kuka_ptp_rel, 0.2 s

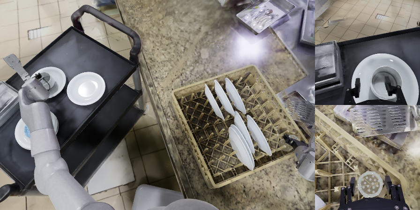R joints 22 81 -32 -103 107 33 -43, 495 -475 114, 63 -24 -74, -27 -96 8, 60. L joints -48 54 12 -45 -66 41 36, 505 792 170, 44 67 -60, 84 -54 1, 50. Camera 121 80 1026, 41 9 -91, 22 -98 0

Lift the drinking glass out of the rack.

R: PTP_REL {A1 -0.18, A2 -0.32, A3 -0.22, A4 0.33, A5 -0.55, A6 -0.26, A7 0.32}
R: GRIP(58.7)
L: GRIP(50.0)
